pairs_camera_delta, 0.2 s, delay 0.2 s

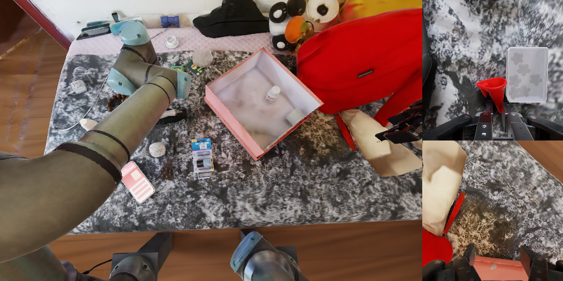R 468 -31 454, 2 27 96, -72 67 -18, 61. L -222 -218 778, -2 26 97, -27 -93 24, 15. Camera 713, 2 -26 -97

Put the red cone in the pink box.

R: grip=+1 | L: position x=+0 y=-4 z=-22 rotation rx=-0.6 ry=+0.0 rz=+0.0 grip=-15
